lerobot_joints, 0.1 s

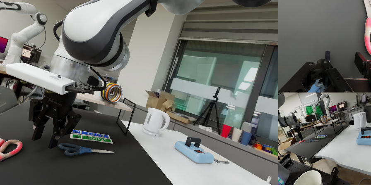R joints 24 34 17 -114 -16 148 89, 458 404 70, 0 2 -100, 62 79 2, 49. Camera 50 397 264, 88 -47 0, -44 -84 30
{"j1.pos": 23.9, "j2.pos": 34.4, "j3.pos": 17.1, "j4.pos": -114.2, "j5.pos": -16.0, "j6.pos": 147.8, "j7.pos": 89.1, "grip.pos": 55}

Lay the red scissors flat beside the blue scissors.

{"j1.pos": 25.2, "j2.pos": 36.7, "j3.pos": 18.8, "j4.pos": -109.3, "j5.pos": -18.5, "j6.pos": 143.6, "j7.pos": 82.4, "grip.pos": 55}
